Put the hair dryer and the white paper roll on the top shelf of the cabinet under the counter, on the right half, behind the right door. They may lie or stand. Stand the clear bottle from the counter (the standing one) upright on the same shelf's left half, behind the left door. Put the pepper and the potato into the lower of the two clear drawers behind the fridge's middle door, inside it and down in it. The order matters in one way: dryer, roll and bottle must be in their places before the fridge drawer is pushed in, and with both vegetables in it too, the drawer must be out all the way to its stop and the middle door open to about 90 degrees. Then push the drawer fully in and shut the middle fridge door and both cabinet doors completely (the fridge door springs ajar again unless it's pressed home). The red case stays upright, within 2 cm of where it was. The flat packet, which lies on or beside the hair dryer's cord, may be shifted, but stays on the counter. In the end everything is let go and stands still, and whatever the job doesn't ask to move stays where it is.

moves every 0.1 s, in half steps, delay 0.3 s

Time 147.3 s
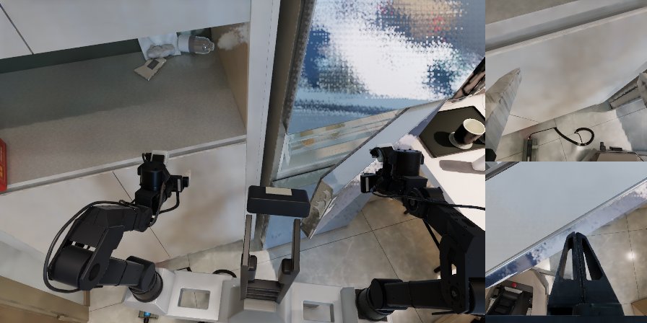C556 R593686369488571569599500517000 L449693374505553584600500494100

R460504551508490503500
R465504545506492502500
R471504536504492502500
R474502534504494502500
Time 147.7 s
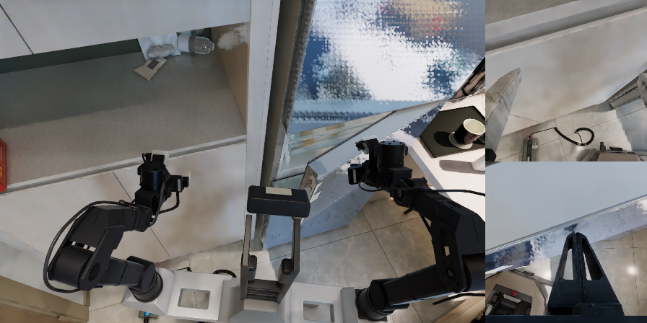C556 R585686378482567572597499525000 L449693374505553584600500494100

R476502534504496502500
R476502534504496502500
R478502534504496502500
R479502536504496502500
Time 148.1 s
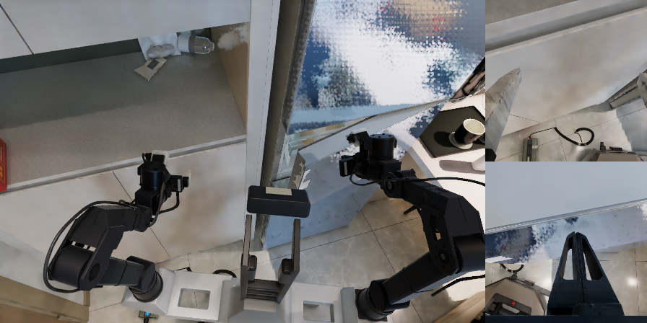C556 R580686385478564573596499530000 L449693374505553584600500494100

R477502538504496502500
R477502538504496504500
R477502536504496504500
R480502532
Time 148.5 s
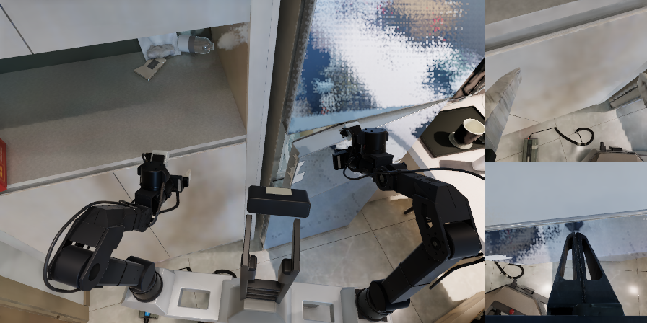C556 R576686392475562575595499532000 L449693374505553584600500494100

R482502529504498502500
R486502527
R488502525502502502500
R490502525
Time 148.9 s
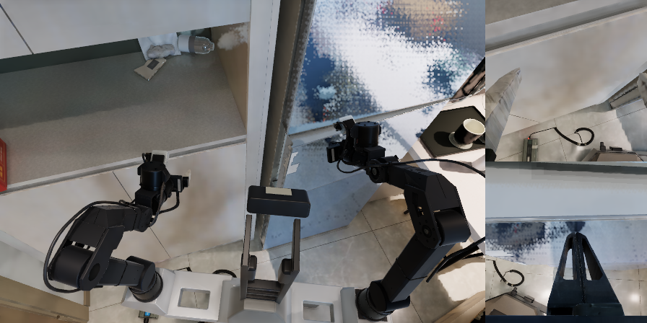C556 R572686398473559576594499534000 L449693374505553584600500494100

R488502525502504502500
R490500525
R490500523
R495500512
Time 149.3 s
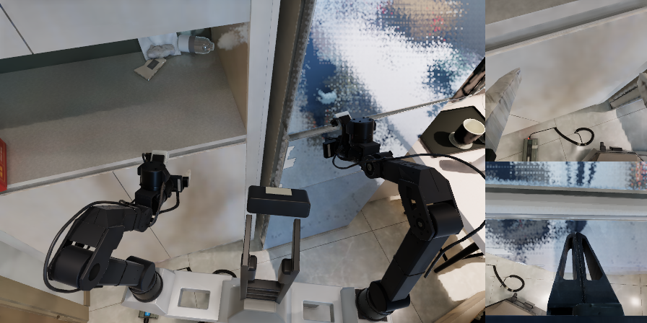C556 R570687402474558577595500533000 L449693374505553584600500494100

R496500506
R496498506
R496498506
R496498506
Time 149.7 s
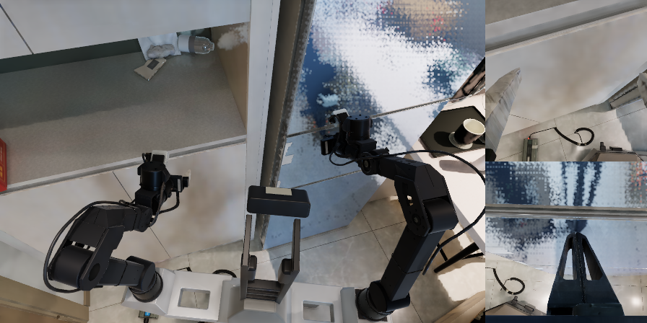C556 R569687405474558577595500532000 L449693374505553584600500494100

R496500506
R496498506
R496498506
R500496498504500500540
R503494490504500500540
R513484465502502500540
R522476442502502502540
R525470432502500502540
R529472430502500500540
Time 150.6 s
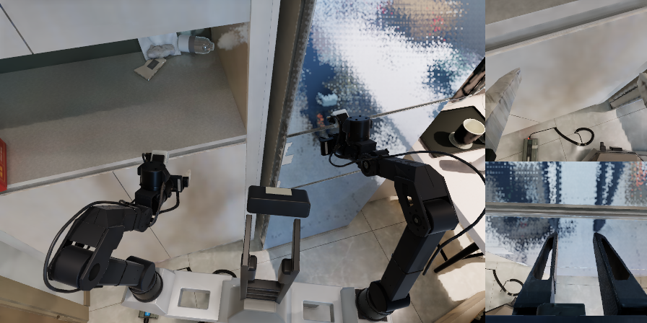C556 R569686404474557578595500532037 L449693374505553584600500494100

R522478446500500500526
R515484463500500500511
R507492481
R503500490
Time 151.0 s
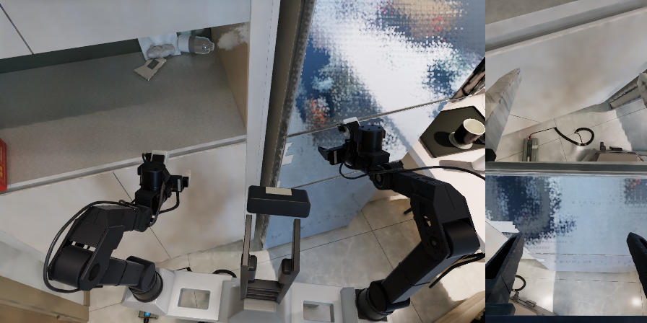C556 R573682392474556578595500531094 L449693374505553584600500494100

R502502496
R502502496
hold
hold
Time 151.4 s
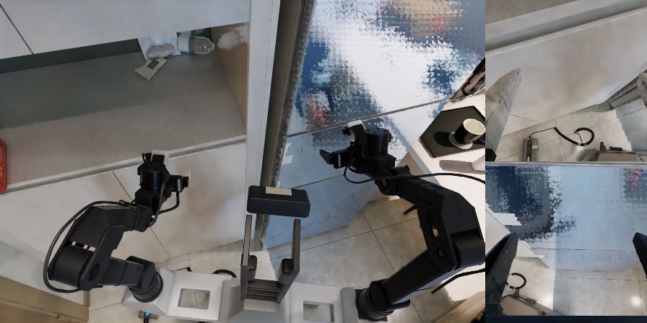C556 R574680389474556578595500531101 L449693374505553584600500494100

hold
hold
hold
hold
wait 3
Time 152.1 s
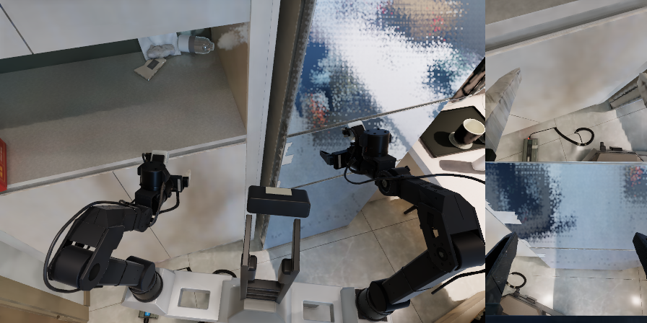C556 R574681389474557578595500531101 L449693374505553584600500494100

hold
hold
hold
hold
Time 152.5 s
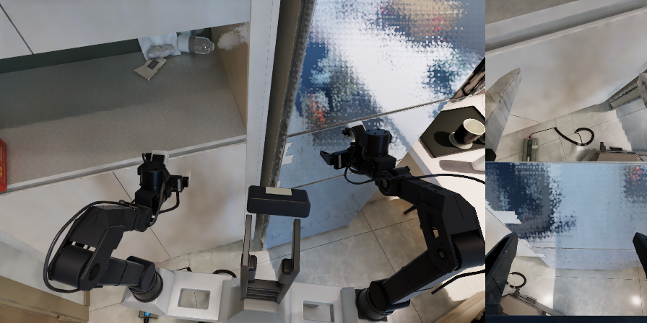C556 R575681389474557578595500531101 L449693374505553584600500494100

hold
hold
hold
hold
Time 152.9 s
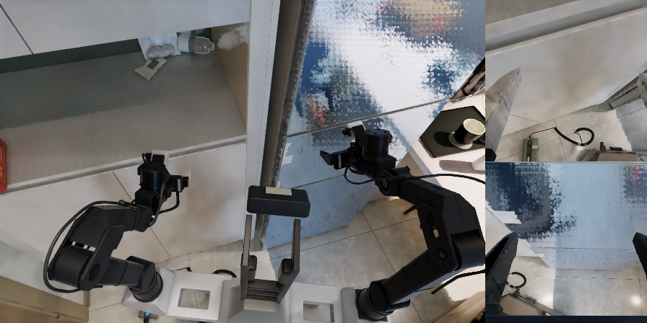C556 R575681389474557578595500531101 L449693374505553584600500494100

hold
hold
hold
hold
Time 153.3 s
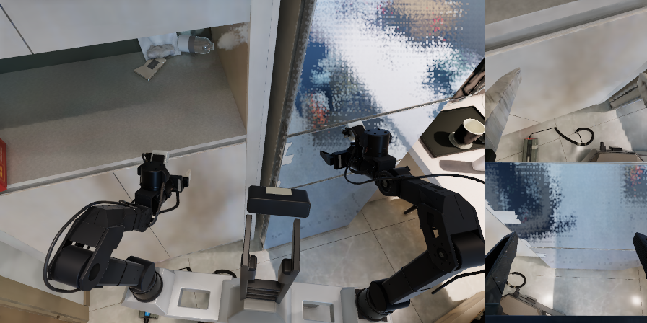C556 R575681389474557578595500531101 L449693374505553584600500494100

done
